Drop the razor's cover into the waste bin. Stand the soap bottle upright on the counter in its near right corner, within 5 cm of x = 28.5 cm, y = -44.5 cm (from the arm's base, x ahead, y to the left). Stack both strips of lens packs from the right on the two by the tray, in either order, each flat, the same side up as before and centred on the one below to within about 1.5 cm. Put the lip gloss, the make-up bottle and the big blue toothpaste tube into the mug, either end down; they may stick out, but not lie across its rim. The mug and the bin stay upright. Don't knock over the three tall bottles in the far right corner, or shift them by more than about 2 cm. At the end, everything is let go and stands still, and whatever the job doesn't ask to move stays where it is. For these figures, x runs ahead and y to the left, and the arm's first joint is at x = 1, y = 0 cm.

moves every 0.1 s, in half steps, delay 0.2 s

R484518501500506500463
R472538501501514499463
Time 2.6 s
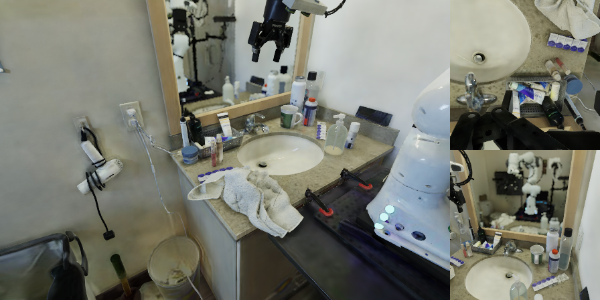C532 R530535431483598505418488444088e621458338

R453560502503526497465
R442574504504538496476
R450564507504534496485
R451564511506540495495
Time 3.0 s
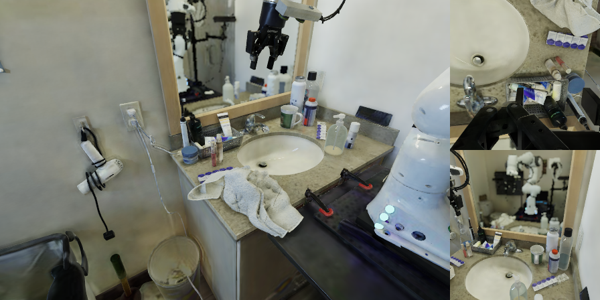C532 R526540430483598506414488450061e619458339

R451564517506544495500
R462550515506536495500
R457554515506540495500
R452558516506544495500
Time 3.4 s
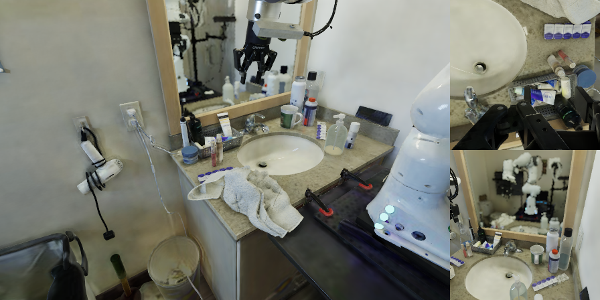C532 R518550430487599510406491468051e613457344

R459544518506536495500
R451548517506538495500
R444554518506544495500
R452540519506536497500
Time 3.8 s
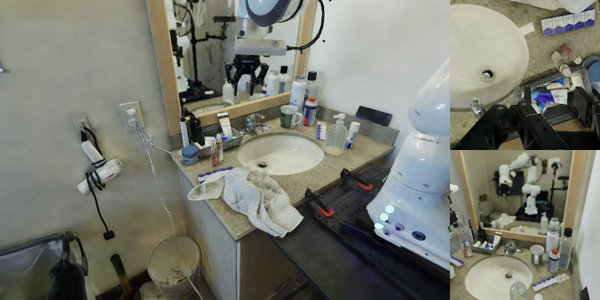C532 R513559429492599514401494486051e607457349

R445548517504538499500
R442554519504544496500
R452542519503536497500
R444550518503538497500
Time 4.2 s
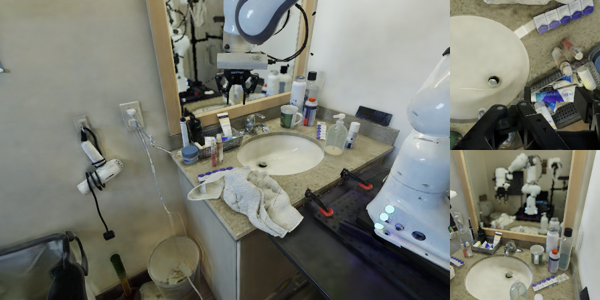C532 R507566430498598518400497505051e600458356

R438556518504544496500
R451544517504536496500
R444552512503538495500
R443556511502544493500
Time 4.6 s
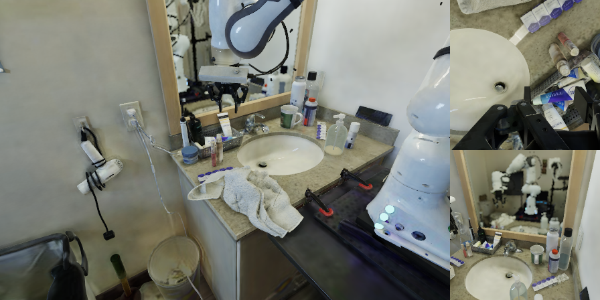C532 R500574431502598520403497525051e594460365

R453542510503536495500
R450544510503536495500
R455542513505534493500
R460540515503534492500
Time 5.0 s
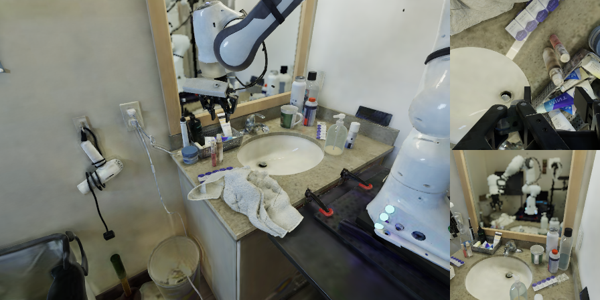C532 R493582431507598520409498542051e586464373

R467530514503526492500
R469526514505524493500
R475520514505522493500
R477516513505520493500
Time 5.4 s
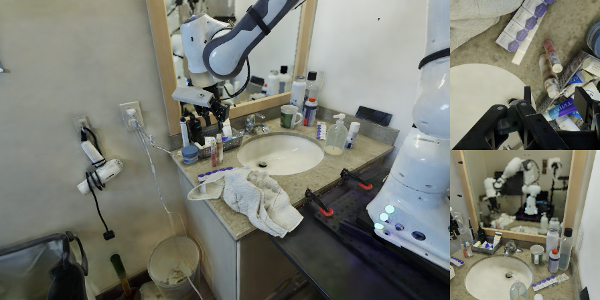C532 R488588431511598519416499555051e580469379

R481514512503516495500
R482512513503514495500
R485512513503514495500
R487512512506514495500
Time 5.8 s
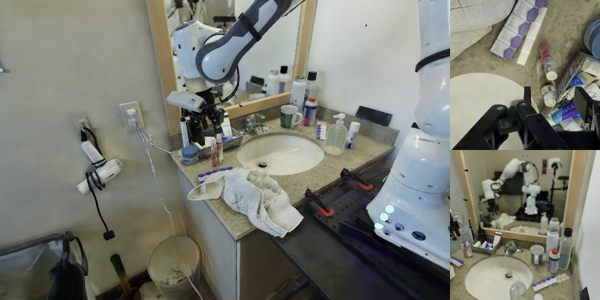C532 R485591431514597518421500562051e576472381

R485510510506512495500
R490506509506508495500
R492502509503506495500
R498498510503504495500
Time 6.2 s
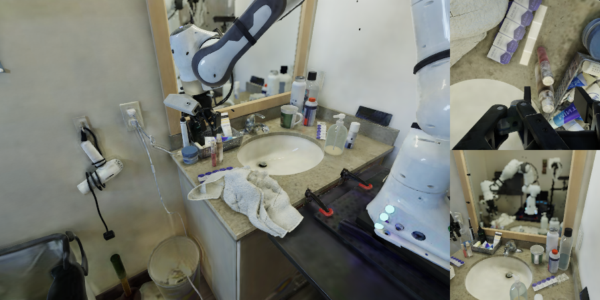C532 R483594431515597518425500566051e573474383

R499494511503504495500
R501494510503504495500
R500494508504502496500
R501496507504502496500
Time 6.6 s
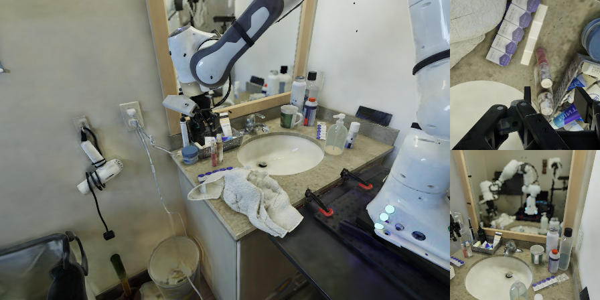C532 R482594432516597517425500567051e572475383

R501496507504502496500
R501496507504502496500
R501496507
R502496509
R501496507
R500496506
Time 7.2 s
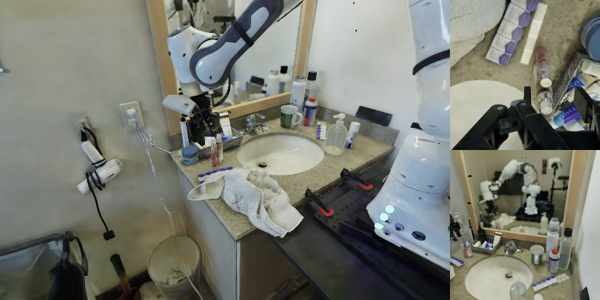C532 R482594432516597518426500567051e572475383

R498498504
R498498504
R500500503
hold
hold
R501498504
R501498504
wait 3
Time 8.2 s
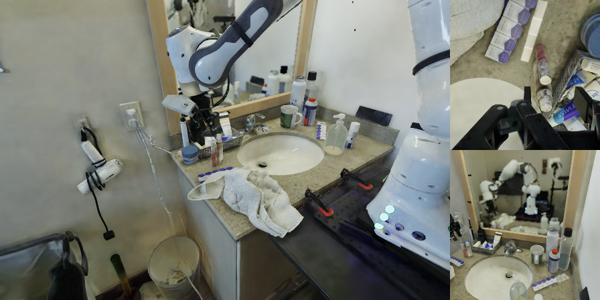C532 R482594432517597519426500567051e572475383

hold
hold
hold
hold
hold
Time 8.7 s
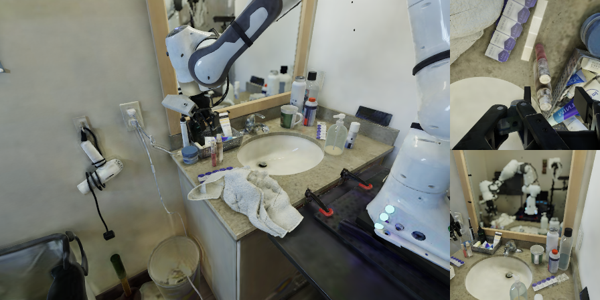C532 R482594433517597519426500567051e571475383

R504522504
R508542506
R511556509
R508560509
R504556507
R501542504
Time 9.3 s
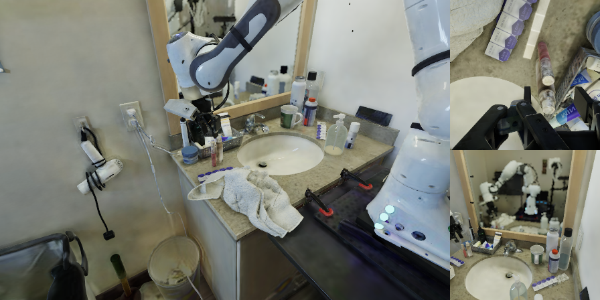C532 R484598434520596519427501568051e570477384

R500532503
R499524501
R497522500500498506500
R499522499500498506500
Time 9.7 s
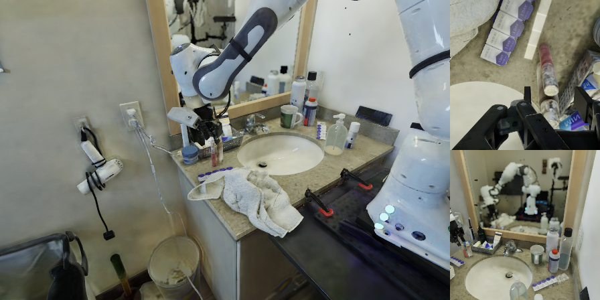C532 R485605435520596519427502568051e568480387

R500522500500500506500
R500522500500500506500
R500518500500498506500
R496512498500498506500
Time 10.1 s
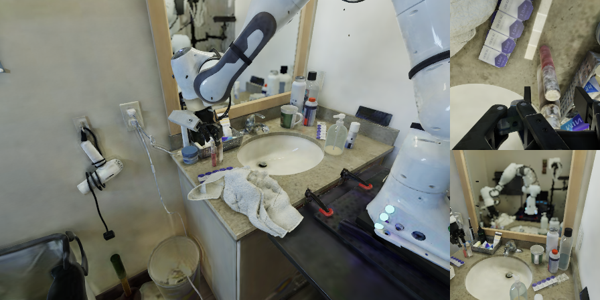C532 R486607436520596519427502568051e568481387

R496508498501498507500
R495504497501498507500
R495502497501498507500
R497502497500498506500
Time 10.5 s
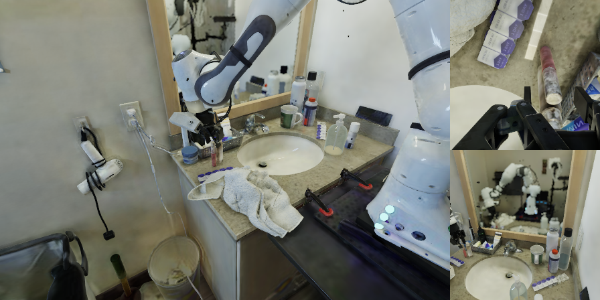C532 R486609436520596519427502568051e567481388

R499504496
R499504496
R499504496
R499504496
R499504496
R499502496
R502500496
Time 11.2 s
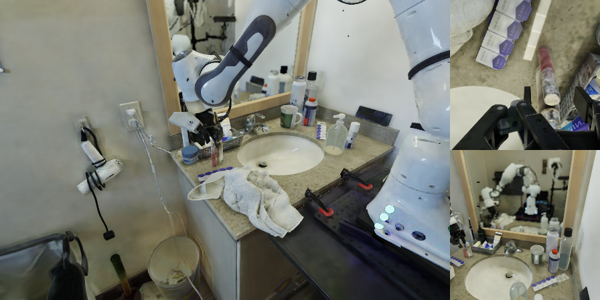C532 R485609436519596519427502568051e567481388

R503498497
R504496499
R503494500
R503494500
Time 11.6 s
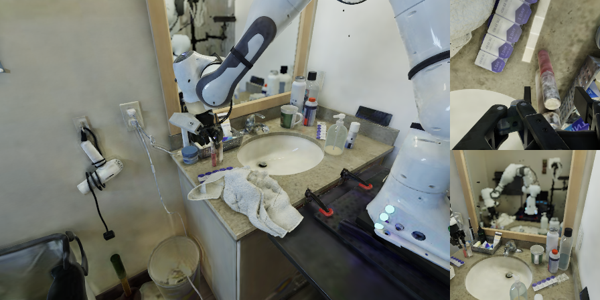C532 R485610436518597519426501567051e567481388

R503494500
R501494499
R501494499
R504494499
R504494499
R504494499
R504494499
R504494499
R504494499
R504494499500500500460
R504494499500500500460
R503496500500500500460
R501496499500500500463
R501498499500500500473
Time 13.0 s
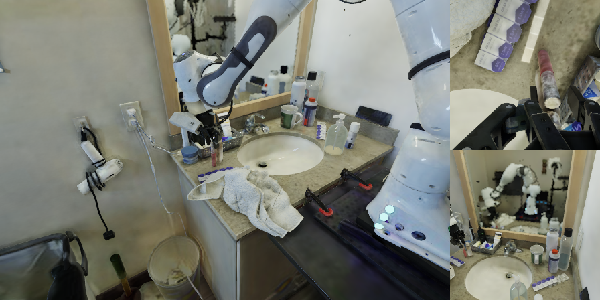C532 R485610436518597519426500567033e567481388

R501498499500500500483
R501498499500500500483
R501498499500500500483
hold
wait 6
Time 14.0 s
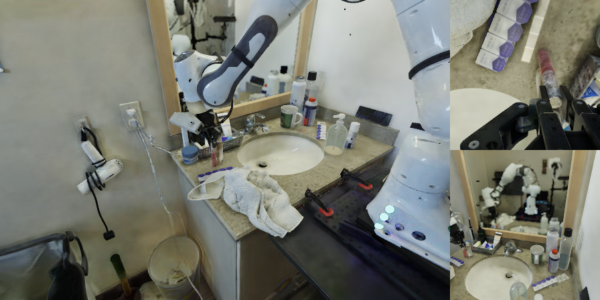C532 R485609435518597519426500567018e568480387

hold
R498478504
R495458507
R498426507
R504404504
R532412482
R555432459495500497490
R576454441493500495490
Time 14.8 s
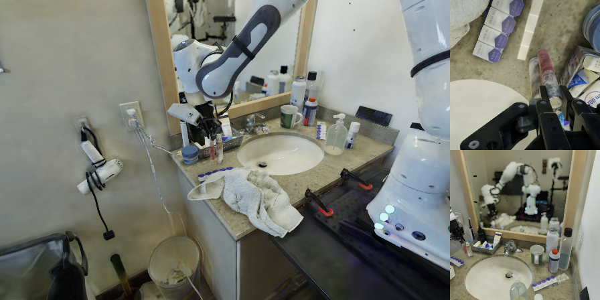C532 R484600437516596521426497567018e571477385

R567474446493498495490
R576478467495494497490
R580478490493490498490
R590476505494488500490
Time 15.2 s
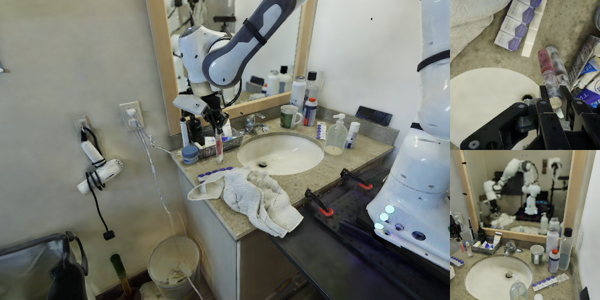C532 R492593432517596521426498568018e577470379

R570480507496490501490
R566478516496488501490
R565476525496484501490
R570476537494482503490
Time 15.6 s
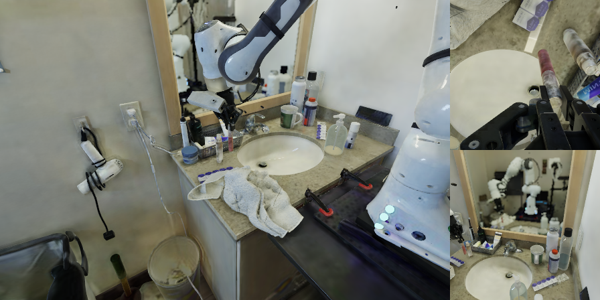C532 R504590434518596522423499564018e584465375

R555480531494486503490
R555478537496486501490
R553478541496484501490
R558476547496482501490
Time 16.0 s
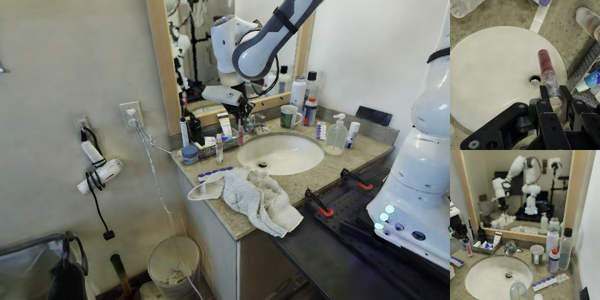C532 R514588440516596522419500559018e590462372

R545480538496484501490
R547478541497484503490
R549478542497482503490
R555476550497482503490
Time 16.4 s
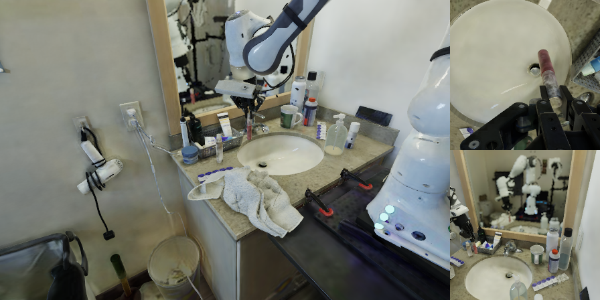C532 R523585447515596523415500553018e594461370

R543480539496486501490
R546480542496484501490
R547478544496482501490
R555476553497480503490
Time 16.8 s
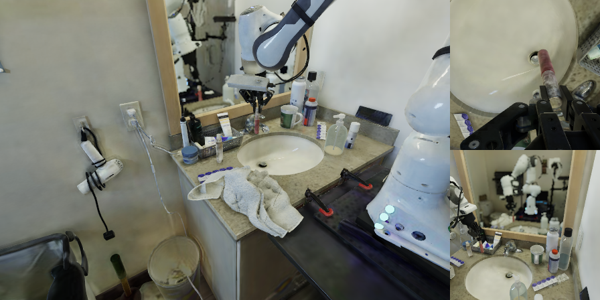C532 R531582455513596524412500547018e598460368

R543480542497486503490
R546480545497484503490
R547480547496482501490
R554478554496480501490
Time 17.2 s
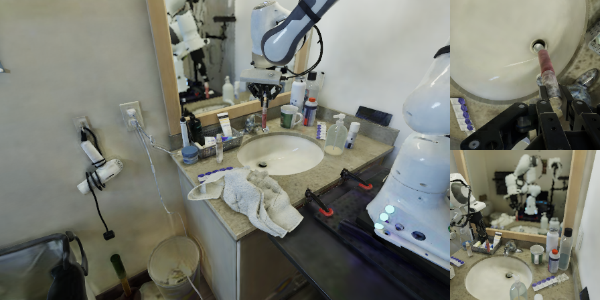C532 R540579462511596525409500541018e600459368

R543482545499486501490
R543480548499484501490
R545480551499482501490
R552476558497480503490
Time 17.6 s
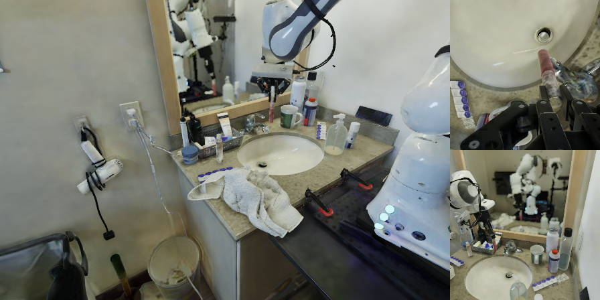C532 R548577470510596525406500534018e602459367

R541480549497486503490
R542478553499484501490
R542476559497482500490
R547474568497480500490
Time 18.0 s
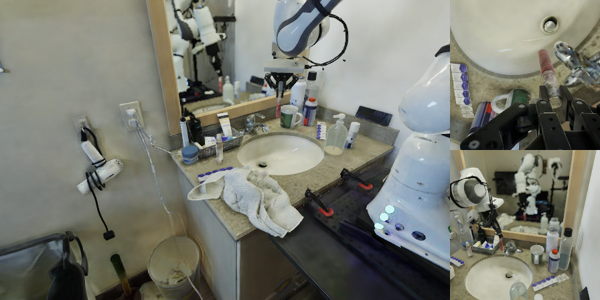C532 R557574476507596526404500527018e604459368

R535478557499484501490
R539480562499484501490
R540482563496482501490
R548482572496480501490
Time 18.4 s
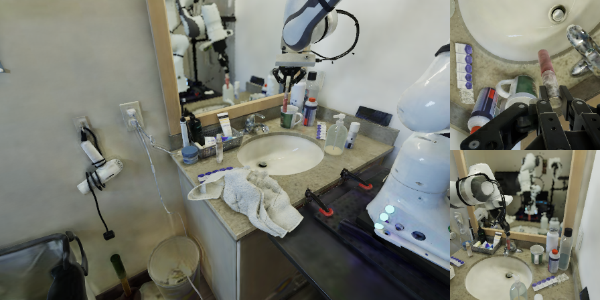C532 R566571483506596527402500520018e606459368

R536488564496484501490
R537492569497484500490
R537494574496482498490
R542494583494480500490
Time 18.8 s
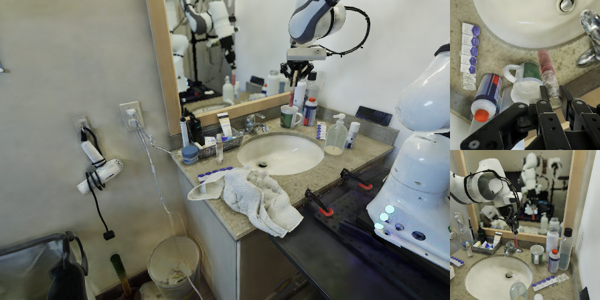C532 R574567490503596527401500513018e607459370

R533496573494484500490
R529504581494482500490
R523510586494478500490
R523514598494474500490
